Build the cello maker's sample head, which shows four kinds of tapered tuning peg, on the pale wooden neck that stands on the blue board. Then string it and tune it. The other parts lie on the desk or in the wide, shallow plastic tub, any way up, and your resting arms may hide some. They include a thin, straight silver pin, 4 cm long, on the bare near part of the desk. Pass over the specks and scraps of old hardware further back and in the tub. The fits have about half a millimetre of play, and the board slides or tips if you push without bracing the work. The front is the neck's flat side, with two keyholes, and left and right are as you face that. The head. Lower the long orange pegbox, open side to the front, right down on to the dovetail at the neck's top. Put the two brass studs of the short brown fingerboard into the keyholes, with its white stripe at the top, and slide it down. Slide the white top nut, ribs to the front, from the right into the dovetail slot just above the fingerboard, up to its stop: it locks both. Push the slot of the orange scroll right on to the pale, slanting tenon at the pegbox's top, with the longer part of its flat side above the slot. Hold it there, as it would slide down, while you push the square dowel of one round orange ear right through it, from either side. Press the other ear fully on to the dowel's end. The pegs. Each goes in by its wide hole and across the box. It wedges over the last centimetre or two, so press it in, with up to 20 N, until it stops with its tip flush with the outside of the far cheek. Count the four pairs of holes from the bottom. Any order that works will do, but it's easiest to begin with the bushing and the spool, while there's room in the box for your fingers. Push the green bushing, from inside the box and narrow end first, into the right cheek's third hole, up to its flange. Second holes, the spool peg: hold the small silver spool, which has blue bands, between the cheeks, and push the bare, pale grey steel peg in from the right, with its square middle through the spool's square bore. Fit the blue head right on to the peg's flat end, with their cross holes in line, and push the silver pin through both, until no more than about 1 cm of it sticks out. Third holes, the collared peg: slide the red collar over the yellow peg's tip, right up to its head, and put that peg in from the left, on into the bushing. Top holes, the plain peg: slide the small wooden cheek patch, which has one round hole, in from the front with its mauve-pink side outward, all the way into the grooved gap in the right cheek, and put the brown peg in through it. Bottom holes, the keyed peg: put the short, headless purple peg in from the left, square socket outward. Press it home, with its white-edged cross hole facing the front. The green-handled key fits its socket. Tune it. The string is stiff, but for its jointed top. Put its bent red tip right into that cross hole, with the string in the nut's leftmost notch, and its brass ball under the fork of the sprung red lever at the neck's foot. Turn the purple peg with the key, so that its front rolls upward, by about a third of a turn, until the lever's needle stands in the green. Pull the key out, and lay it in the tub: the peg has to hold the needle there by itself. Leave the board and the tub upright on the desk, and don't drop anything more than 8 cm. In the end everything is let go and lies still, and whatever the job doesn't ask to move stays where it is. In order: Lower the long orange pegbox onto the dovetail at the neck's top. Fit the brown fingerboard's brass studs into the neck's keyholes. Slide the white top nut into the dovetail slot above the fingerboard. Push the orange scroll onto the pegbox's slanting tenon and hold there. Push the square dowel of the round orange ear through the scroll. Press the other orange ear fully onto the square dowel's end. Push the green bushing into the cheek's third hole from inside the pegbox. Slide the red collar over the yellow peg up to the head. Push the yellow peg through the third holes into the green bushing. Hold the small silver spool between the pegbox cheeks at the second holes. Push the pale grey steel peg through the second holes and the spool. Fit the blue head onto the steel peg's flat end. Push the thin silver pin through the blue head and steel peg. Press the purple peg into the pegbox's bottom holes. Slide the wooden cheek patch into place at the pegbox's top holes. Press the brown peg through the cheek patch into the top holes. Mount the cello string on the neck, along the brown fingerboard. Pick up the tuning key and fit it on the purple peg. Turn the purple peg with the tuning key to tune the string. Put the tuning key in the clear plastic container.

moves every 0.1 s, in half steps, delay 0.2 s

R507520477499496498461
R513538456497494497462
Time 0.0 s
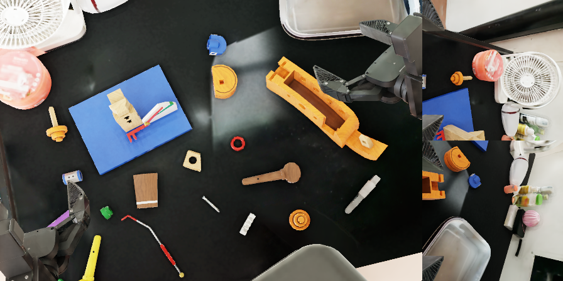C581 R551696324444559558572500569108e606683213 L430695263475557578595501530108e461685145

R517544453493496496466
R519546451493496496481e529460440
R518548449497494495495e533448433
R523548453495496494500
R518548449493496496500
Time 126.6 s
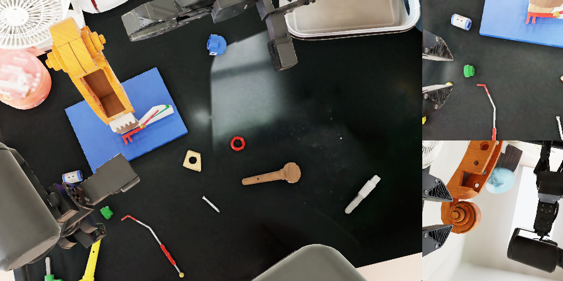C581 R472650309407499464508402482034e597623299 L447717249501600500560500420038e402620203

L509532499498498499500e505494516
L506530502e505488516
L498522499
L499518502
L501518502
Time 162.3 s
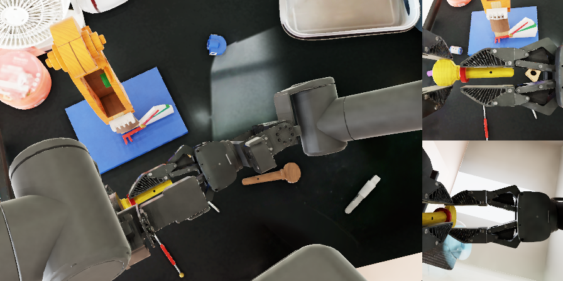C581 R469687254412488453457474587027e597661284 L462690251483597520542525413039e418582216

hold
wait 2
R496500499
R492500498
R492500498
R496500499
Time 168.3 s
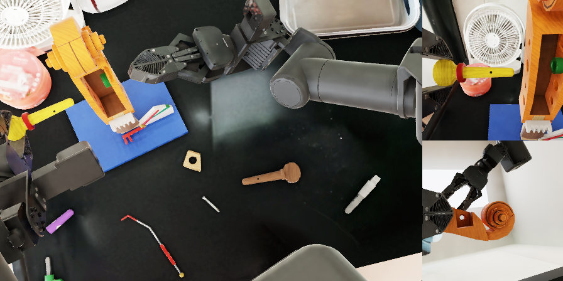C581 R468674305416458465458510590001e584666284 L425677283473572564530569434039e402592189

R486492490e497506495 L506498508
R488494490e497508495 L504496507
R495494496 L503498505
R497498497
R497498497
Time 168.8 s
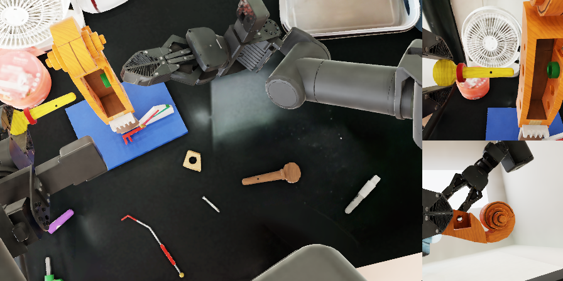C581 R466673303416458465457510590001e583667284 L425677285472571565529570435039e403592191

R497498497
R497498497
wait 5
L507500504502498501490
L515498507
L513500506
L507500504
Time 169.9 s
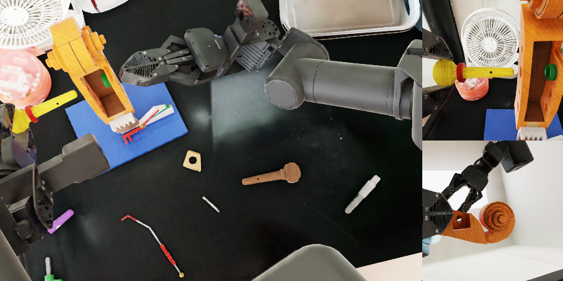C581 R466673303416458465457510590001e583667284 L427677285472570565530571436039e403592193

L505500504
L509500505e509488519
L509500505e511488520
L507498504
L507498504
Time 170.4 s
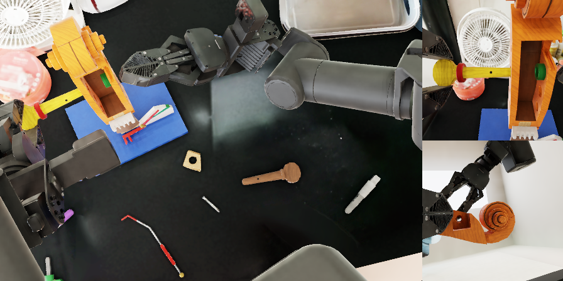C581 R466673303416458465457510590001e583667284 L430677287472570565530571436039e404591197

L505498504
hold
hold
hold
R497500497 L510500503
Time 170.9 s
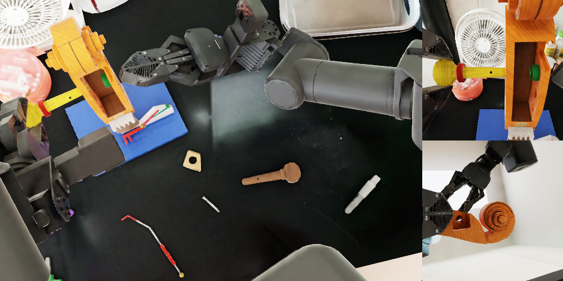C581 R466673303416458465457510590001e583667284 L431676287472570565530571436039e406590200

R493500496498500499500 L519500508501500502490
R493500496 L521500513
L522502511
L522500511
L522500511
R501500498 L518500510
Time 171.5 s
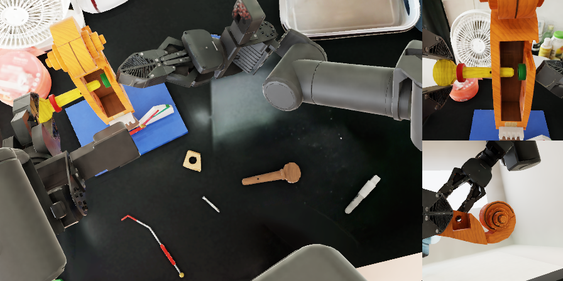C581 R465672303416458465457511590001e583667284 L435677289471570566529572437039e408590204

R499500496 L517498507
R498500493 L515498505
R497498491500498500500 L517498505
R497498489 L519498508501504498490
R495498488499496502500 L519498508
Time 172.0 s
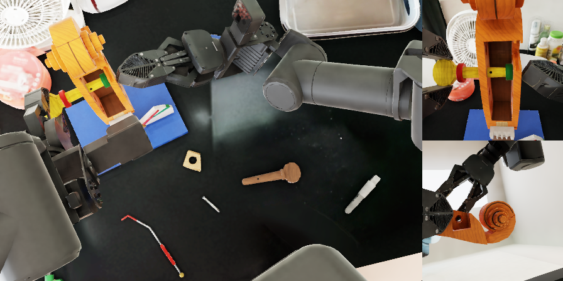C581 R465672303416458466458511590001e583667284 L439676291470570565529572437039e411589209

R494498486 L523498507
R492498485 L525496508
R494498486 L521498506
R493498488 L519496506503504497490
R494496486 L519496506504504495490
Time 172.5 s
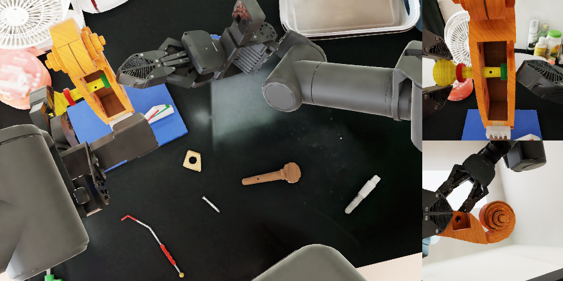C581 R465672302417457465457511590001e583667284 L440676292470570565529572436039e412588211

R494498486 L519496506504504495490
R495498490 L515498505
R497500495 L510498503501502498490
R500500500500498500500 L503498503e504492501
L503498503
